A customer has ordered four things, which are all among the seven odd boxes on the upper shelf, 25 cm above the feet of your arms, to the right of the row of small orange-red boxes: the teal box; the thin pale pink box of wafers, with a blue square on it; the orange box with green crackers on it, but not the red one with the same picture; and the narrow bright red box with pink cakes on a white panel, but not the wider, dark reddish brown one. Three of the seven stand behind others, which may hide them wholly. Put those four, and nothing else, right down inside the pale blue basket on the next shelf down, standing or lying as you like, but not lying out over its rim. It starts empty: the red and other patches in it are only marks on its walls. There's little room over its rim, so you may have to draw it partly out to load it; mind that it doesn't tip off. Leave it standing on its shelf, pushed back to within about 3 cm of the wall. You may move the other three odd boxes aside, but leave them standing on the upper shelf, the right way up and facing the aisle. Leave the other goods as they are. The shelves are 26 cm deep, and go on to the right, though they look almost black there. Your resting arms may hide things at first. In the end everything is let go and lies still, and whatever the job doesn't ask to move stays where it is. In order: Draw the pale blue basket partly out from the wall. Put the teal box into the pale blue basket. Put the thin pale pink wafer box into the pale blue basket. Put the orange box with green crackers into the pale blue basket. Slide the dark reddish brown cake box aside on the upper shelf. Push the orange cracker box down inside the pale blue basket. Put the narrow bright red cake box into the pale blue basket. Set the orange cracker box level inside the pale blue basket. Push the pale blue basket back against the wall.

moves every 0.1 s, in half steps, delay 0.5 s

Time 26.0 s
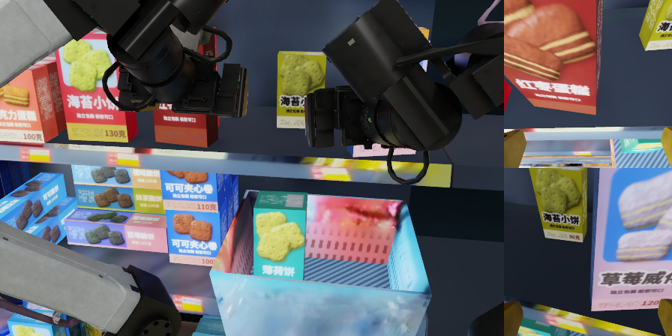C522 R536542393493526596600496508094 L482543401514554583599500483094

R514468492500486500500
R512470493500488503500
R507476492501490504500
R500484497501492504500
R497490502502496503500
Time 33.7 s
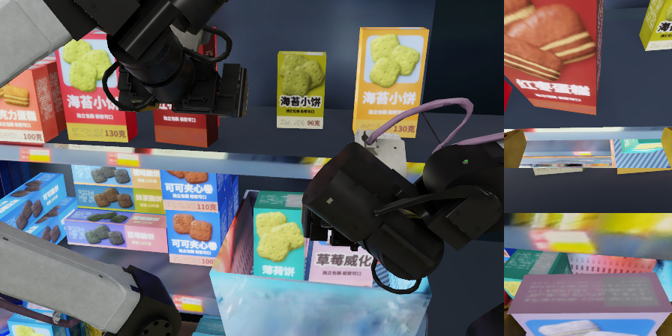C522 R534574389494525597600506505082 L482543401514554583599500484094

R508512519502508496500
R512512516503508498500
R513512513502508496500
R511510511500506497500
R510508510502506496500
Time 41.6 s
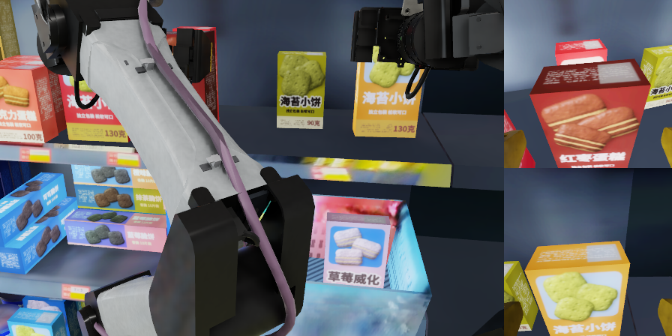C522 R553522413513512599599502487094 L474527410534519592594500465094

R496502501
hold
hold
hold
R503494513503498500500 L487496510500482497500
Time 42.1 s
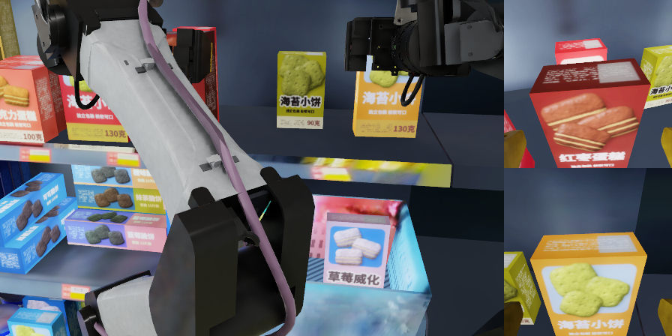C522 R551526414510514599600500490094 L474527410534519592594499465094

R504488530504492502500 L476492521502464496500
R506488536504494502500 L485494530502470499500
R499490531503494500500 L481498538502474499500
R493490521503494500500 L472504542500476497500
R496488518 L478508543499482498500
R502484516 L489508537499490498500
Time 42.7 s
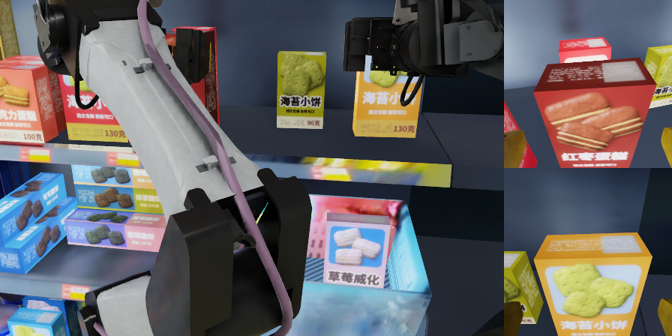C522 R551525415509514599600500491094 L474528411532520592594499467094

R502484516 L495504532502494499500
R502488516504500502500 L500500526
R502488516502502503500 L505500519504498499500
R505490516 L506498518504500499500
R504488512 L501500517
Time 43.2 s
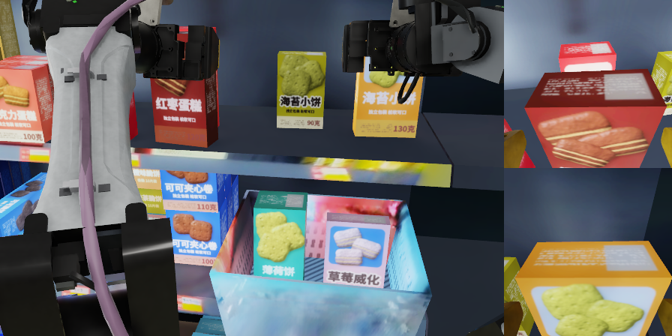C522 R552527421507515599600499493094 L475528415527522594596499473094

R502484506 L500500516
R501480502 L498502514
R501482502 L499502511
R503482500 L499502511
R503484500 L499502511
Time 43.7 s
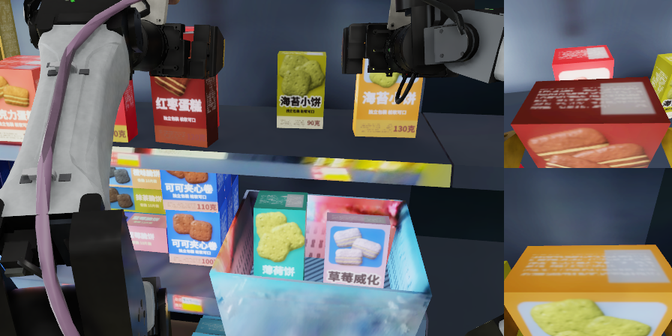C522 R552528425508516598600498492094 L477527417528521594596500472094

R503484500 L499502508
R502484499 L499500506
R502486499
R500494500
hold
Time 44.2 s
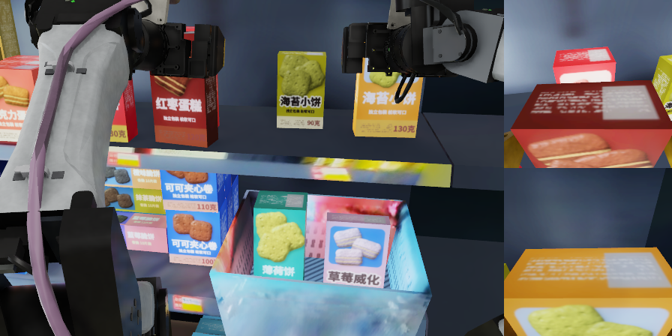C522 R552528425508516598600499492094 L477527418527521594596500472094

hold
hold
R502500499498504497494
R505500496496506498494
R505502496495506497489
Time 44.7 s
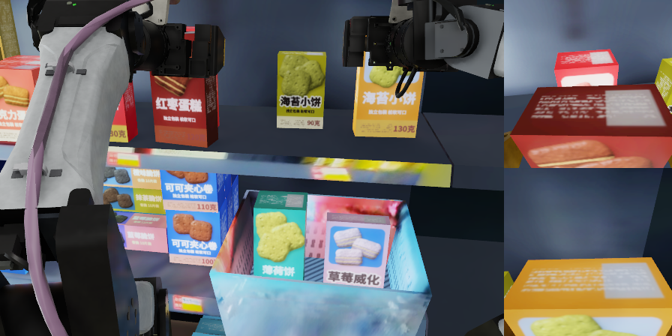C522 R552526425508514599600500492094 L477527419527520594596499473094

R506506495495506497489
R505494491498506497489
R504484486496506495489
R509484463508506497494
R514488440518506496494
R515512419510506497494
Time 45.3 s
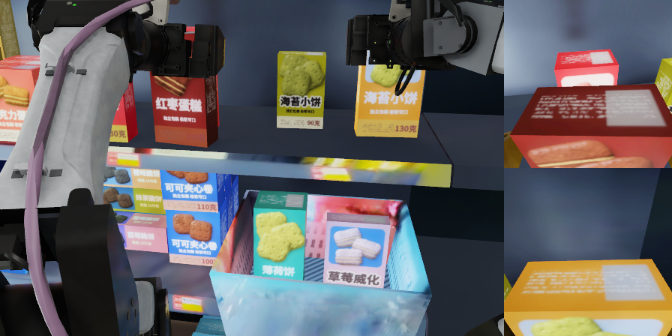C522 R553526426510515598600499490085 L477527419527520594596499473094

R516524414502506496504
R513526436495508497500
R506526437486508498500
R499520432483508501500
R498514443484506500500
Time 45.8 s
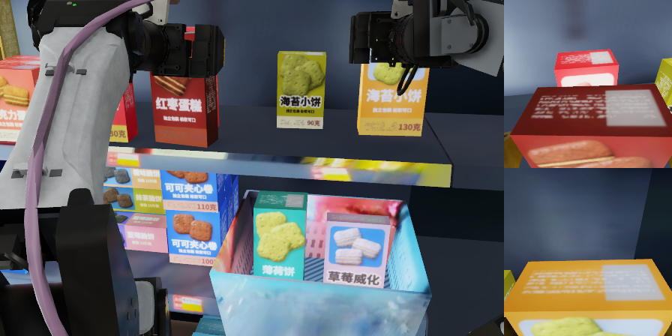C522 R553524420511512599599499489083 L477527419527520594596499473094

R500502442487506500500
R492506438485504497500
R490510452488502494500
R491508453492500496500
R497508451496498501500
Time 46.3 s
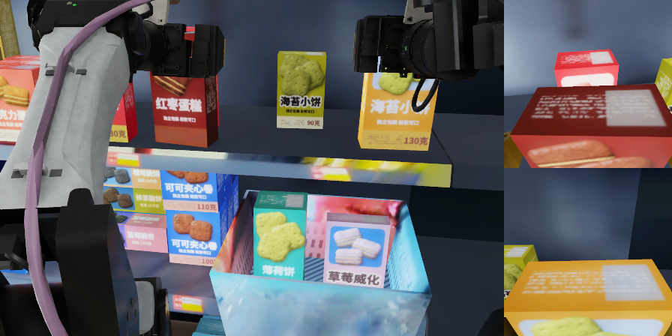C522 R550524405506512599600502494083 L477527419527520594596499473094

R480518449500494503500
R479544461501498502500
R491576476505508496500
R496590485508512494500
R507566492509512493500
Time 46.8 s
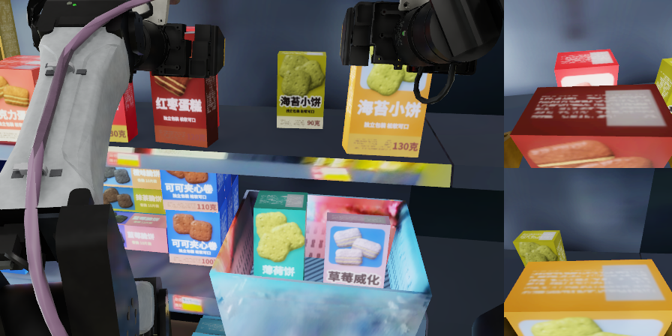C522 R543522395499520598600506500083 L477527419527520594596499473094

R509562495512512496500
R509564495513512497500
R510558497512510493500
R510560497512510493500
R509564498514510492500
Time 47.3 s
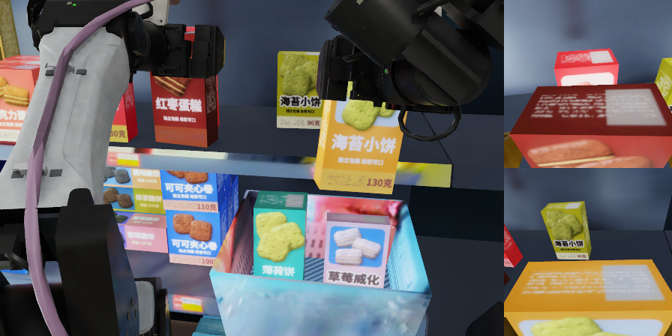C522 R535532388492522597599510506083 L477528419527520594596499473094

R510560497514508489500
R512564499514506489500
R513566497514506489500
R514554499514504489500
R510556500514504492500
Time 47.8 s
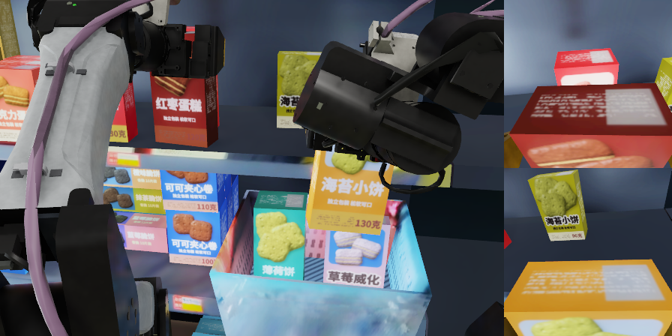C522 R534546387497521598599511501083 L477528419527520594596499473094

R508562501516506495500
R510548500515504496500
R518544506515508493500
R526536510515510493500
R534536514515510490500
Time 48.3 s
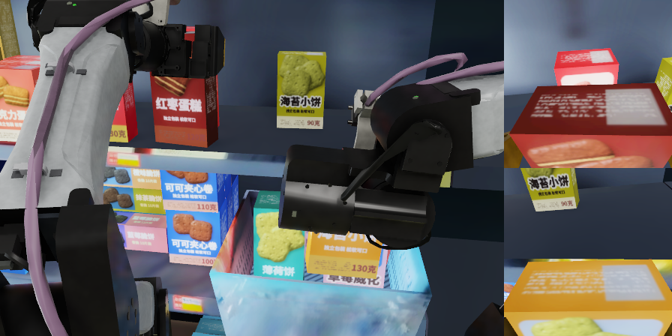C522 R533561387502521598600508497083 L477528419527520594596499473094

R530526512514508486500
R526518510513506487500
R520512509513504484500
R522512508511504481500
R522510508511502481500
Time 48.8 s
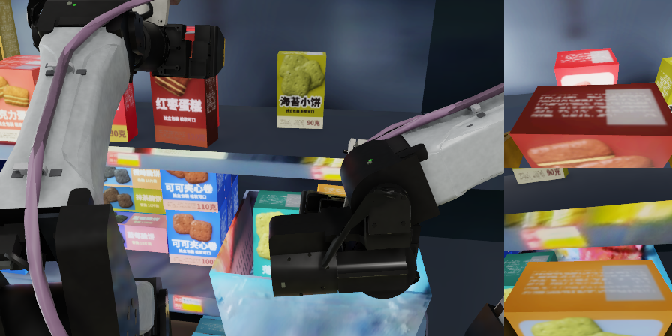C522 R534574387507520598599508491083 L477528419527520594596499473094

R521508507509502480500
R522508505509502480500
R522506505508502478500
R522508505508502478500
R521502504508500478500
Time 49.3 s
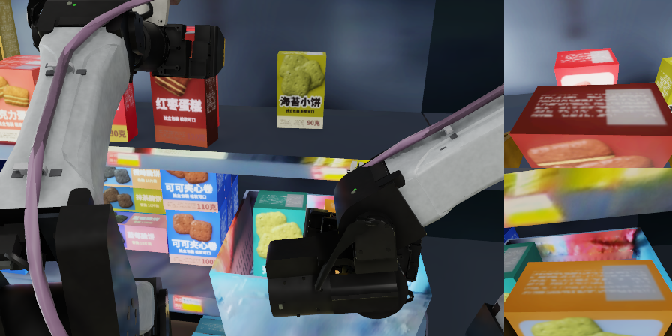C522 R536579389512519597599509486083 L477528419527520594596499473094

R520498502508498478500
R518494501509498480500
R520492500508498478500
R520490500508498478500
R521488501508498478500
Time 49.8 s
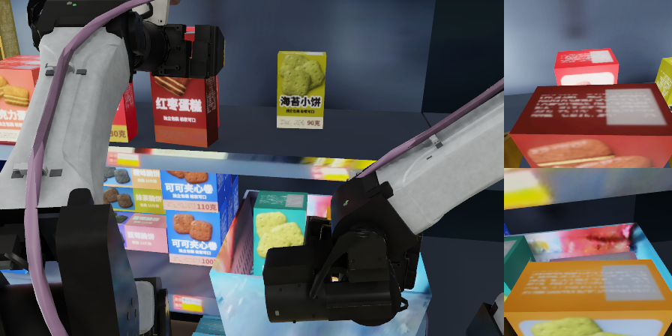C522 R537583390516519597598508483083 L477528419527520594596499473094

R518490501507498479500
R516492500505498483500
R508492501503498490500
R506494501501500494500
R503496500
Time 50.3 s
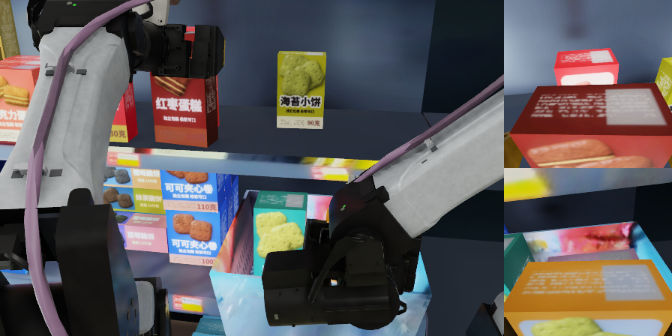C522 R537584390516518597598507483083 L477528419527520594596499473094

hold
hold
R496500501
R496500501
R494500499
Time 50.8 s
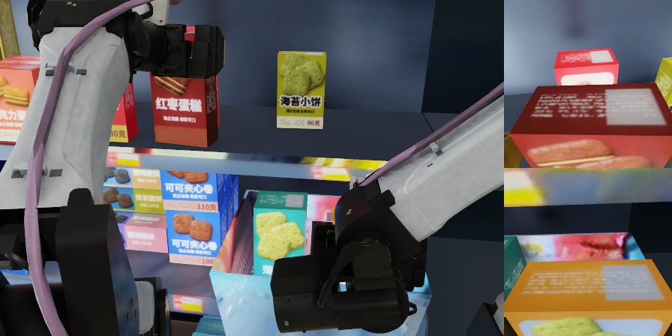C522 R539582390516514598599500484083 L477528419527520594596499473094

R494500499
hold
hold
hold
hold
R488512507499496498500 L506498498500510500494
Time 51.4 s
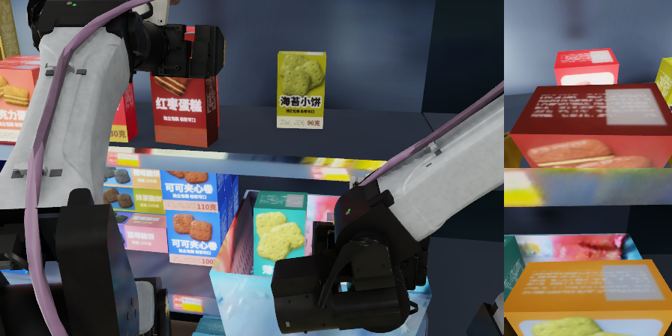C522 R540582390517514598599498483083 L477528419527520594596499473094

R477522516499494496500 L512498496501520502494
R477520526497492500500 L510502497501516502489
R480510533494490499500 L510504497498512501489
R479494537498488504500 L504486492500504503489
R474484541501486504500 L494470487498500504489
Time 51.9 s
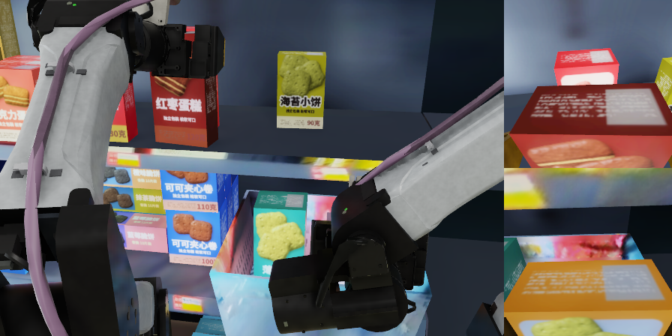C522 R539582390517514598599500483083 L477528419527520594596499473093

R477486541504486505500 L496472482500490500489
R479486542505486506500 L500476480506482498489
R485492540504488505500 L515480480510482497494
R487496538504490505500 L513474484513480494494
R490500529504492505500 L508476497511478494494
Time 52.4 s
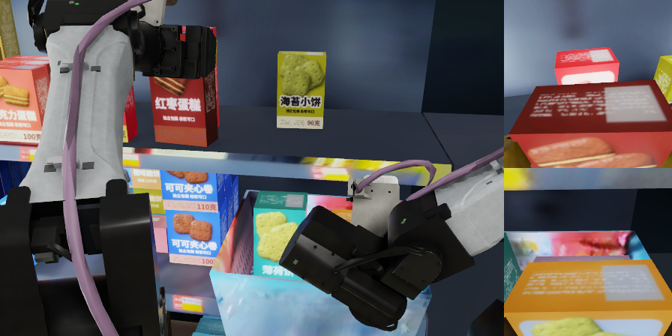C522 R540585395516515598599498485083 L476528419529521593595500470079

R492504519502492506500 L503478508511474494504
R491500512503492508500 L509476508511476494500
R492500506502494506500 L517474512511476491500
R492502503502494506514 L526468510511476489500
R493504501501494504512 L535462506512478486500
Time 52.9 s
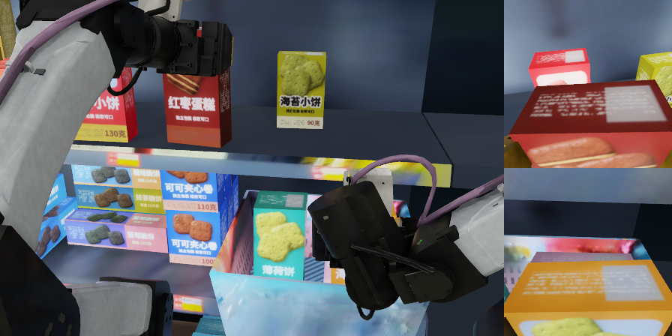C522 R541586403516516597599494485083 L482527415530522593595500469079

R490488497502494509508 L543458499512480483500
R488472494504496512500 L548452496511482481500
R487466493506496513500 L533452497509482483500
R488462494507498515500 L535456496508482481500
R489468493506496511500 L532460495506484482500
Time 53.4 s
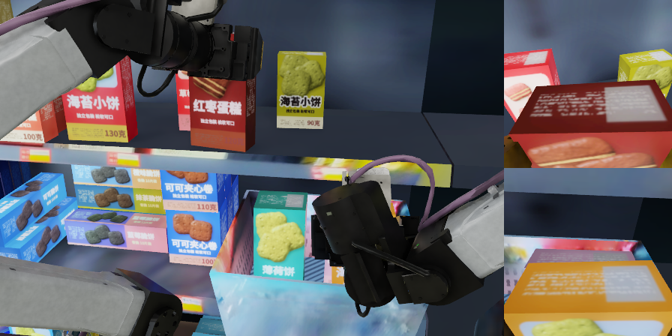C522 R542587404517515597599493484090 L493528414529523593595502469079

R492472493505496509500 L535462493506486482500
R492476496505496509500 L520464497506488482500
R492478499503498510500 L513470500506488485500
R492482499503498510500 L511474501504490486500
R492482499503498510500 L513474500503492488500
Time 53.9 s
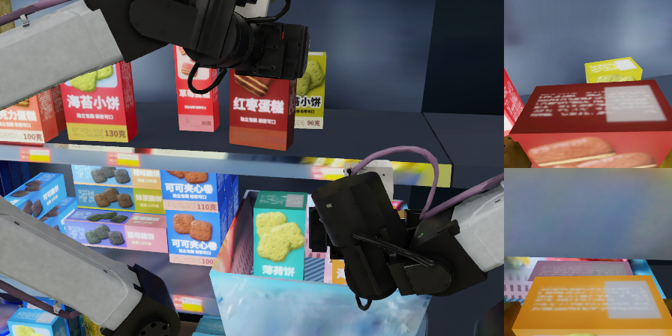C522 R542584404517515597599495484094 L505527412528522593596503471079

R493484498503496510500 L513476500503492488500
R492484499503496510500 L510478500503494488500
R490482497504496512500 L507480499503494490500
R489482499504496512500 L509484498502496493500
R489482499504496512500 L512486499502496493500
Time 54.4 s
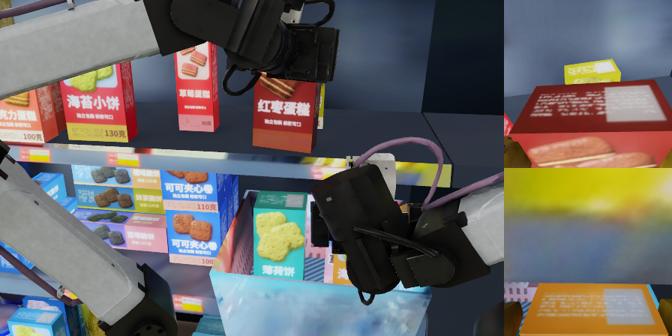C522 R542581403518515597598494483094 L514527412525522594596504473079

R490484500504498512500 L510486497501496494500
R490484500504496512500 L506488498501498494500
R488486501504496512500 L502488499
R488488501504496512500 L496488498
R488488501503496510500 L496488498
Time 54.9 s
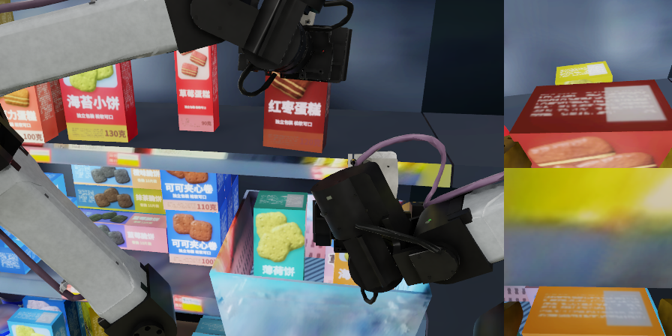C522 R543580402518515597598494482094 L517527412523521595597504476079

R490490500503496508500 L496488498
R491492502503496508500 L498488497
R493496501 L496488498
L496488498
R500506500 L497488500
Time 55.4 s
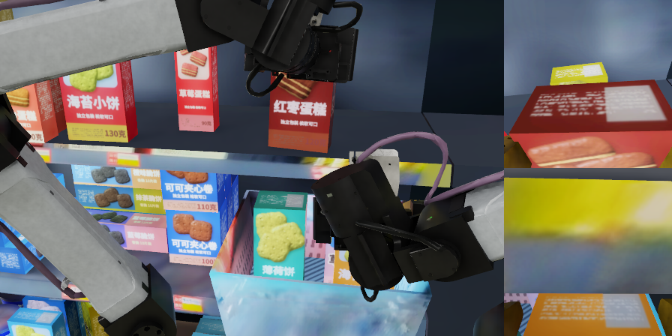C522 R543579402518515597598495482094 L519527412523521595597504476079

R500506500 L497492500
R502506499 L497496500
R502508499
R504508499
R504508499
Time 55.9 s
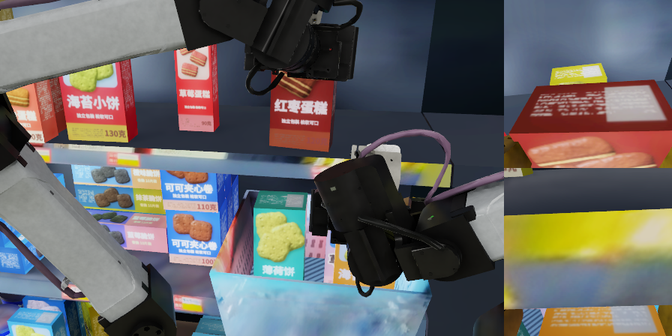C522 R541577402517513598599501483094 L519527411523521595597502476079

R503506500
R503504500
hold
hold
hold
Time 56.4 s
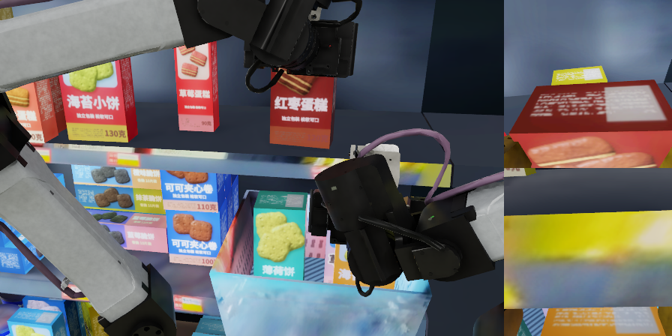C522 R541577402516513598599501484094 L519526411523520595597502476079

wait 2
R517516492486498496500 L500508500500500497500
R534534486473496491500 L499514498502500493500
R549530474467496493500 L499516498501500494500
R555520469463498496500 L499516498
R560512460465498497500 L503508500
R568510454462500497500 L503508500
R573504447462500497500 L501508502500500497517
R575494443462502497500 L500510500502500499517
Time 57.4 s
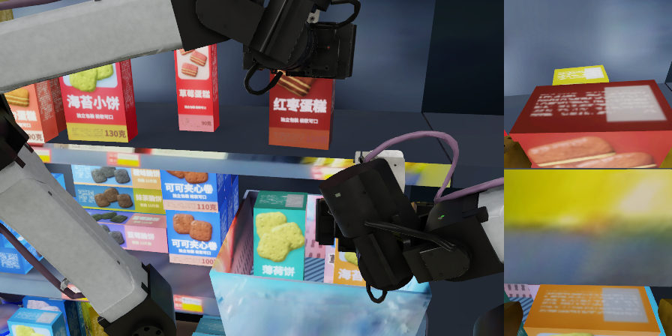C522 R544580401514519597599497486094 L518527411523520595597501477079

R575482443464502493500 L499500498499498506511
R575472443465500492500 L498492494497498512500
R561454454466498486500 L500476487497498512500
R542438467466492483500 L496466482497500512500
R531430478475494484500 L484474482497502510500
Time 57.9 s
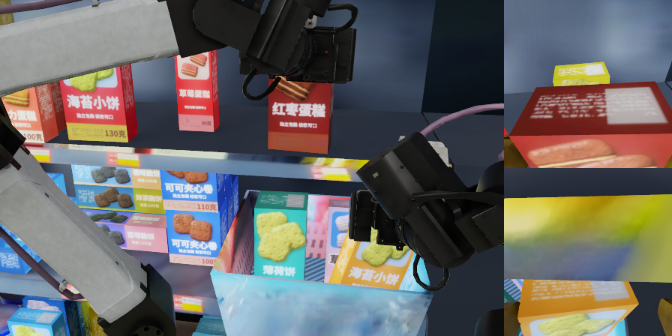C522 R553578394509536593599503490094 L518527411523519595597500477088

R524430486481498489500 L472482484499506508500
R521430488488500494500 L468490485499508506500
R517448489492502496500 L474494487499508506500
R513468494496504498500 L471502495498516507500
R510488497499506498500 L467514503499522511500
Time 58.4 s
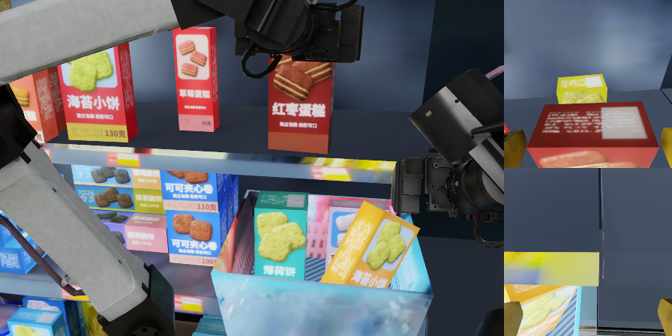C522 R564567388510550586599501488094 L518520409523519595597499477094

R507494499 L452522507500526513494
R506492501 L448522508502526509494
R507492499 L453520509503526508493
R506492501 L459520509507524505500
R507492499 L475532520507520509500
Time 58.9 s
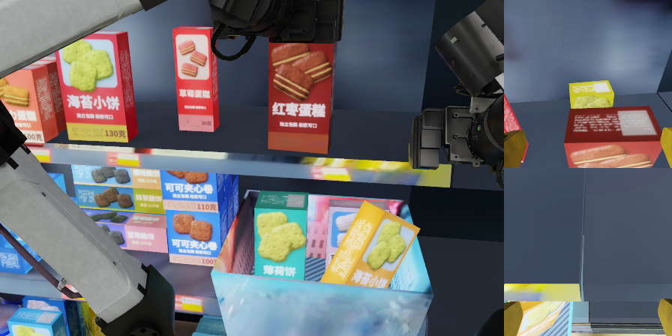C522 R567555387512553584599501486094 L511516406527518594596497473094

R507492499 L485536527507518509500
R504492499 L493534533506516508500
R504494499 L499530534506516508500
R504496499 L513518523507520505500
R504498499 L517512522507520505500
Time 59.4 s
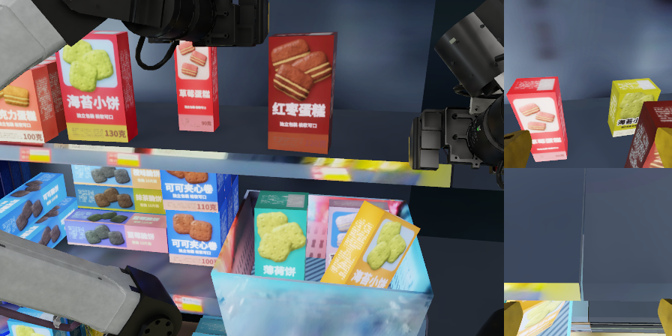C522 R567555387512553584599500486094 L490517410526515595596496474086

L514508524507516502500
L507510528505512503500
L505512529502508503500
L508512527502510503500
L510514528502510503500
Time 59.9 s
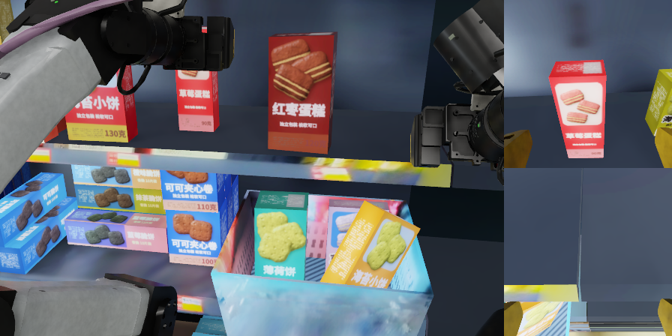C522 R568555387513554583599500484094 L480524416518517597598500482086

L507516525501508504500
L509512524501506502500
L510508525499502498500
L505508529499498496500
L503508526
